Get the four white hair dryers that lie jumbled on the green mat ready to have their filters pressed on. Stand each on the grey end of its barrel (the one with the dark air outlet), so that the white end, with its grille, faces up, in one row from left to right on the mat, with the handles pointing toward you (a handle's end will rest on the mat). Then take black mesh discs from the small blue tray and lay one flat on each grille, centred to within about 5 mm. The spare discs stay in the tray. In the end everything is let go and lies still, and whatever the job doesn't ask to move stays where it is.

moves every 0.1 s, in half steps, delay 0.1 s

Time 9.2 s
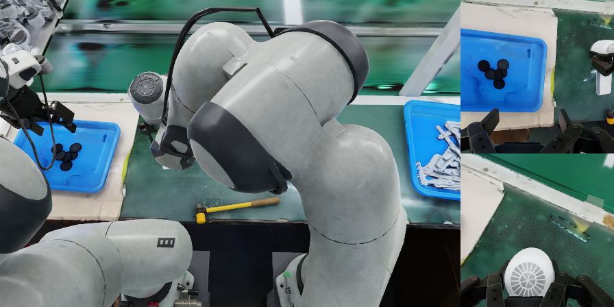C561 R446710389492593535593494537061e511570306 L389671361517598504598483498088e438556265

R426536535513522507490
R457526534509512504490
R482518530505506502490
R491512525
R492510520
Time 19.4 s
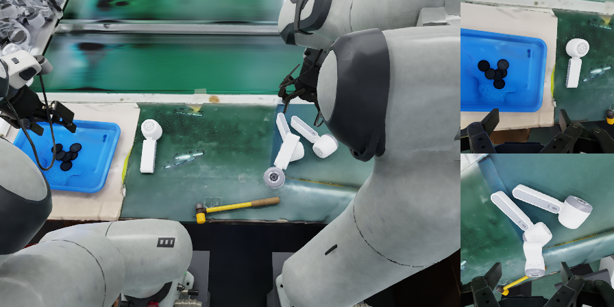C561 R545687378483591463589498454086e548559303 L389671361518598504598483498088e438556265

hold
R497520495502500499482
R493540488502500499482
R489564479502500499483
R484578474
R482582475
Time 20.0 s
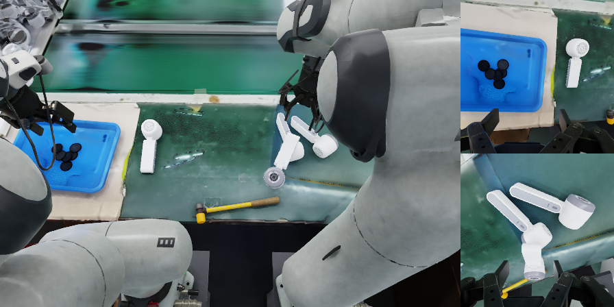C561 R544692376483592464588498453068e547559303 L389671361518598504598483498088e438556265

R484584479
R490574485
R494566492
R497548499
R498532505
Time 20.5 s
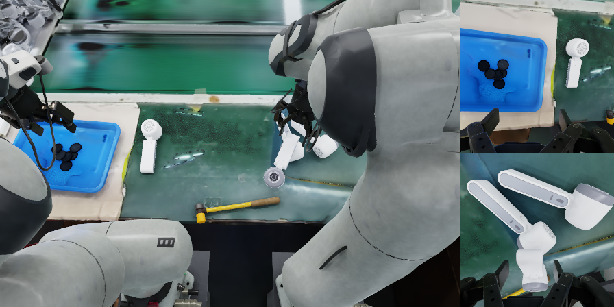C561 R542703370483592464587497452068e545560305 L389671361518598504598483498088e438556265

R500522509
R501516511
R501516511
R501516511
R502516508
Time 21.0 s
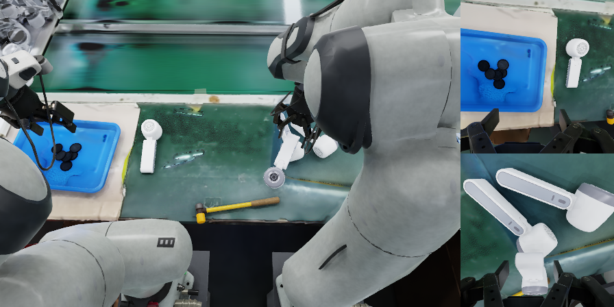C561 R541705370483592464588498452068e545560307 L389671361518598504598483498088e438556265

R502514508
R502508508
R502502508
R502498508
R500496504
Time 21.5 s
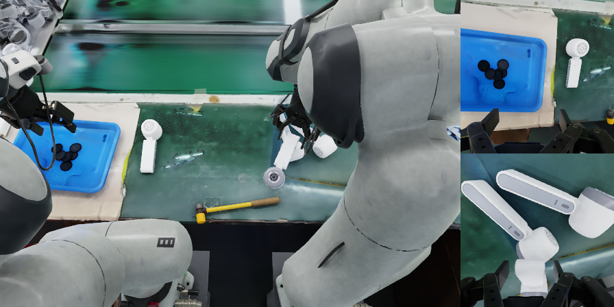C561 R542707371484592464589498454068e544561309 L389671361518598504598483498088e438556265

R500494500
R501496497
R500496496
R500496496
R500496496
R500496496
R501496497
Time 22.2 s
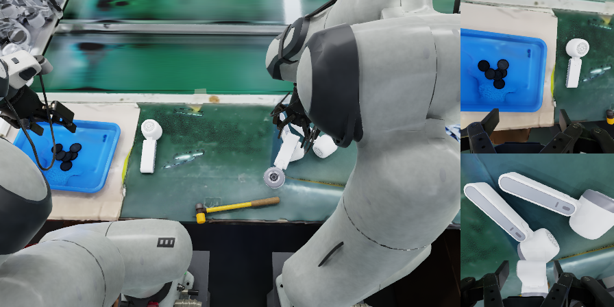C561 R541707371484592464589498454068e544561309 L389671361518598504598483498088e438556265

hold
hold
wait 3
R497498499500500500460
R499498498500500500460
R500498500500500500460
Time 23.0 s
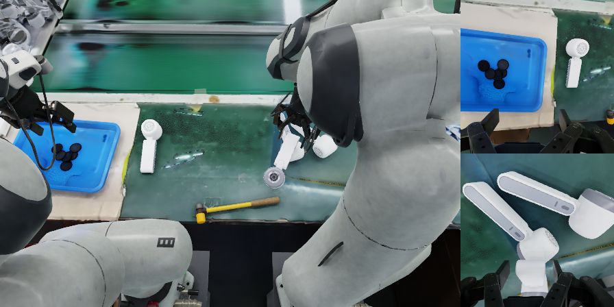C561 R542707371484592464589497454058e544561309 L389671361518598504598483498088e438556265

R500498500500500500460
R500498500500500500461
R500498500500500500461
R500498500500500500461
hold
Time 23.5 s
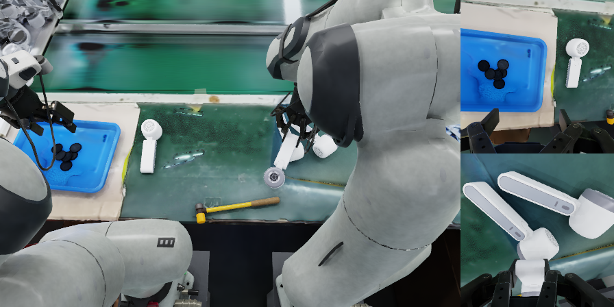C561 R542707371483592464589498454039e544561309 L389671361518598504598483498088e438556265

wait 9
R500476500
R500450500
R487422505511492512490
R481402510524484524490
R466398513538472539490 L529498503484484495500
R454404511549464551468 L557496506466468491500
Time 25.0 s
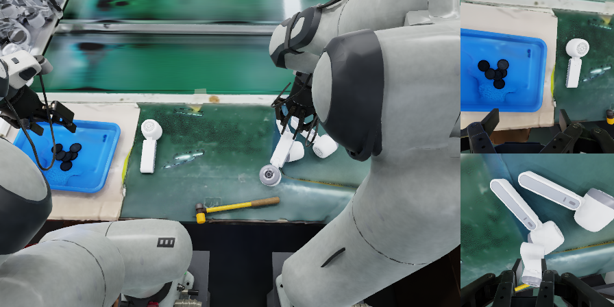C561 R539696374478592468591507458027e547559302 L390671361518598503598482499088e438556265

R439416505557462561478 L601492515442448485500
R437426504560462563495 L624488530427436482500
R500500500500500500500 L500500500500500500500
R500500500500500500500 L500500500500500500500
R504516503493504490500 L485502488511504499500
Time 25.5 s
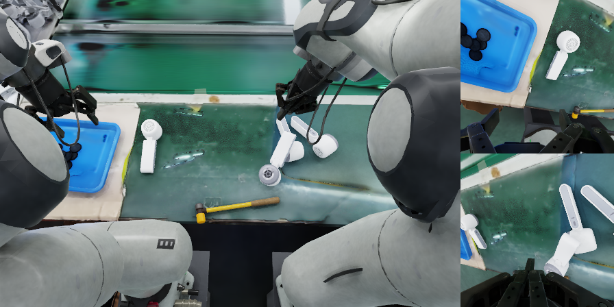C561 R530680377454588486588544482000e555555286 L404668361525596485594480527088e439555272

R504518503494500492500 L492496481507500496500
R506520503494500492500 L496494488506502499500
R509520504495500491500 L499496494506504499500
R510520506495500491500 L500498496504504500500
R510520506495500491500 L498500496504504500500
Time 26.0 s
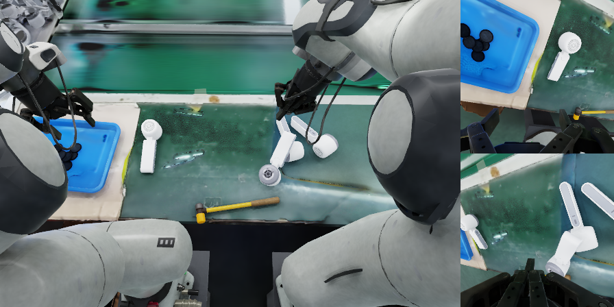C561 R530680376454588485588543481000e555555286 L403668359525596487594479528088e440555270

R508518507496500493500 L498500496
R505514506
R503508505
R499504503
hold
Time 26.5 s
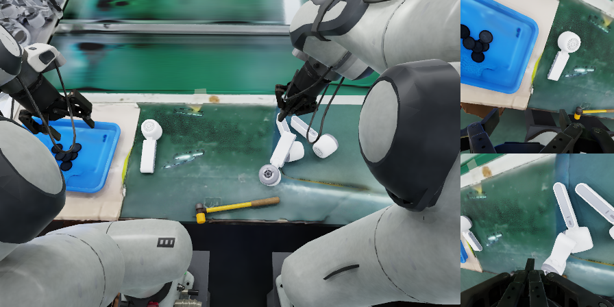C561 R531683377457589483590539480000e554555288 L403668358525596489594478526088e439556268

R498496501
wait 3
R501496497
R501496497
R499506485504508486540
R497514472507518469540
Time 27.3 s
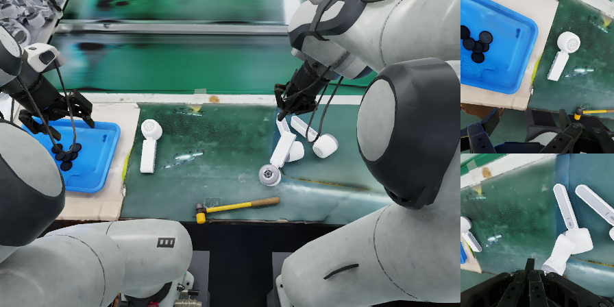C561 R531683378458589484590538480001e554555288 L403668359525596489594478526088e439556268

R489524449511528451540
R479528430516536440540
R477530417518538436540
R484530414520540435527
R498528424518534443514
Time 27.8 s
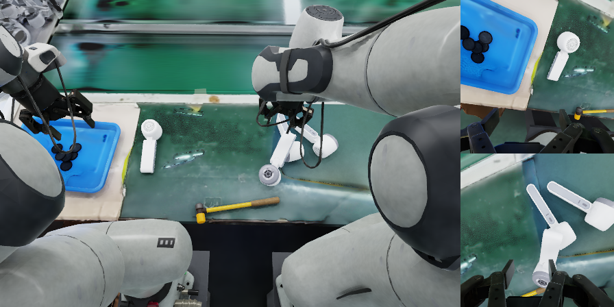C561 R529689371493600494593505463060e553554279 L403668359525596489594478525088e439556268

R509526439515530451500
R516518462509520470500
R518512479504512486500
R522506491500506496500
R524504494
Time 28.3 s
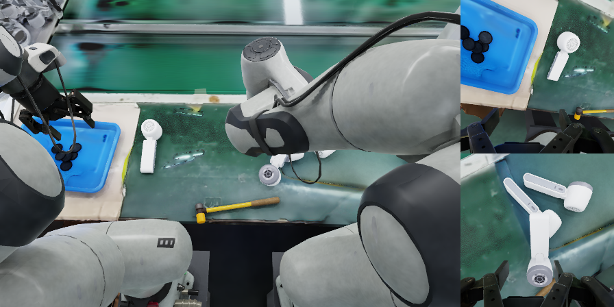C561 R527692363517599501585486449068e549554272 L403668359525596489594478525088e439556268

R520504494
R516504492
R511504492
R507502492
R503500494
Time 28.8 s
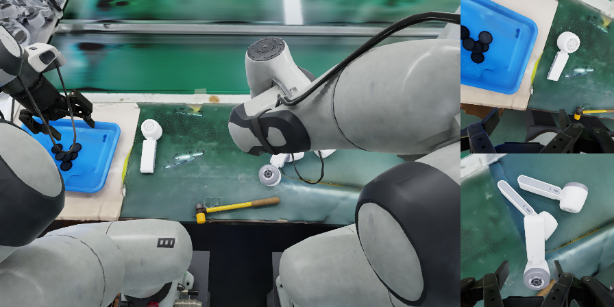C561 R529692363518598501584485448068e549554272 L403668359525596489594478525088e439556268

R500498496
hold
hold
hold
hold
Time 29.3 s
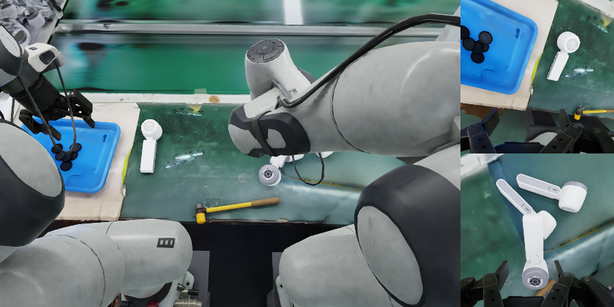C561 R530692362518598501584485448068e549554272 L403668359525596489594478525088e439556268

hold
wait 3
R504522500
R510542502
R513566502500498500500
R514584506
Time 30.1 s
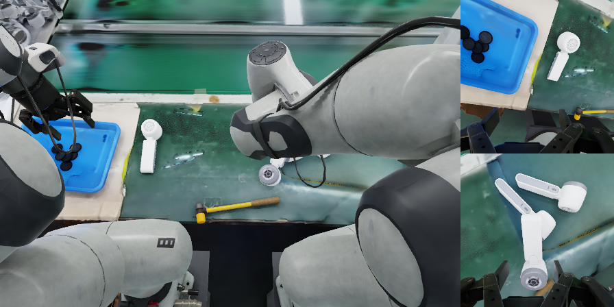C561 R531694362518598501585485449068e549554272 L403668359525596489594478526088e439556268

R513592507
R511594508496502497500
R507584510
R503574510
R497552511
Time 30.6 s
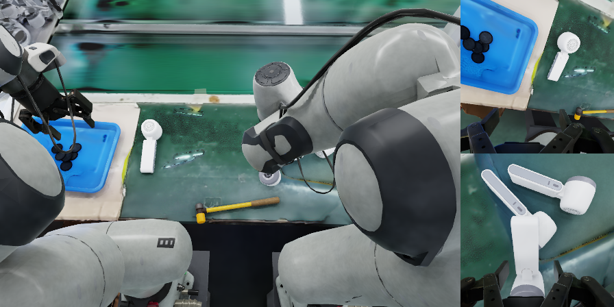C561 R535707361519598502586484451068e546555283 L403668359525596489594478526088e439556268

R493534513
R492520515
R491512516
R491512516
R491514514
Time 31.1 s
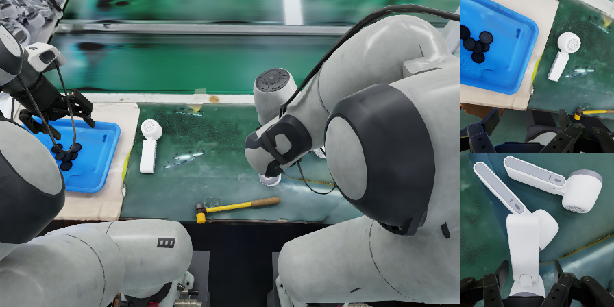C561 R535710361519598501585484450068e546555288 L403668359525596489594478526088e439556268

R493514508
R497510504
R499506503
hold
R502496499
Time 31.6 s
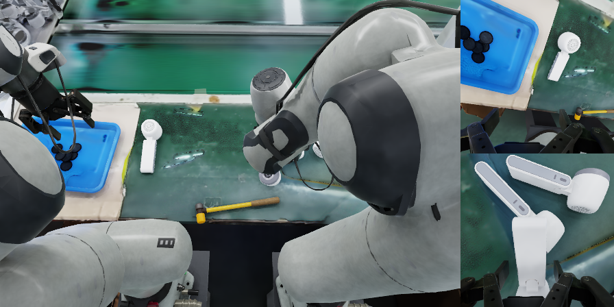C561 R534712363519598500585484449068e545556292 L403668359525596489594478526088e439556268

R504494498
R504494498
R503494496
R503494496
R501494497
R501494497
R501494497
R501494497500498500460
R503496496500498500460
R502498495500498500460
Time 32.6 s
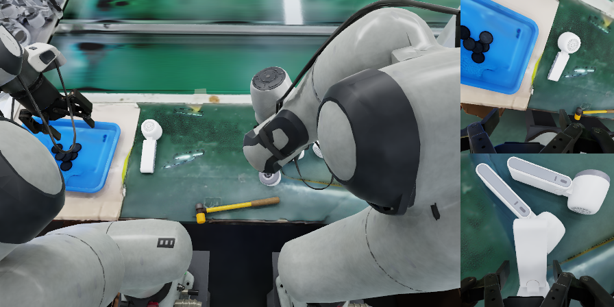C561 R534712363519598501585484449058e545556292 L403668359525596489594478526088e439556268

R503500494500498500460
R503500492499498498461
R502500495500498500461
R501500497498500501461
hold
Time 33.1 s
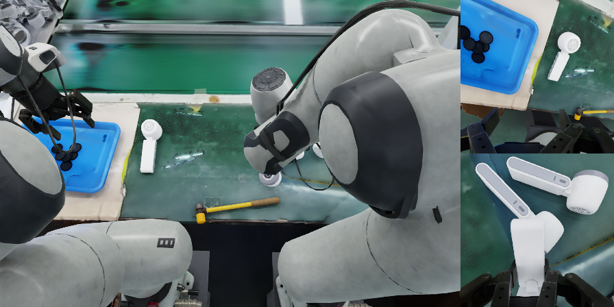C561 R534712362519598501585484450039e545556292 L403668359525596489594478526088e439556268

hold
hold
hold
hold
hold
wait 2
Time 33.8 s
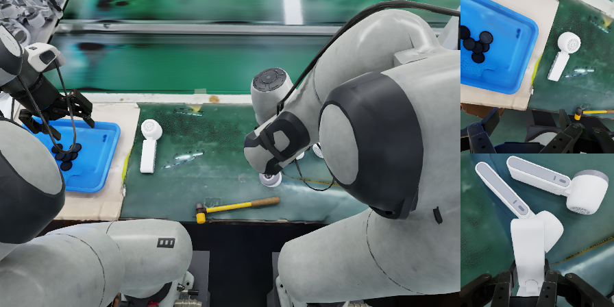C561 R534712362519598501585484450039e545556291 L403668359525596489594478526088e439556268

hold
hold
R498476501
R498450501
R492430506490514503490
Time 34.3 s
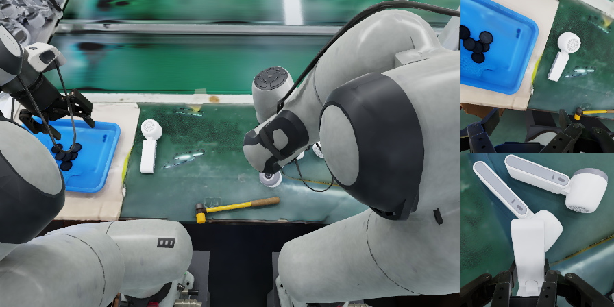C561 R534711362518598499585484449039e545556291 L403668359525596489594478526088e439556268

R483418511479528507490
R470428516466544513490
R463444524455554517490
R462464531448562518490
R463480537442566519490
